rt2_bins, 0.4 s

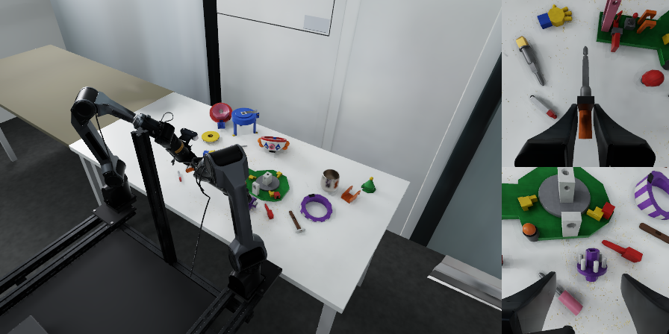R 253 -82 75, 55 -28 -79, -23 -96 18, 72. L 244 165 113, 45 0 -89, 6 -100 3, 17. Camera -458 -636 948, 63 45 -63, 59 -81 1

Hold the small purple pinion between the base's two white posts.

0 129 128 126 128 128 128 68 128 128 128 128 128 128 250
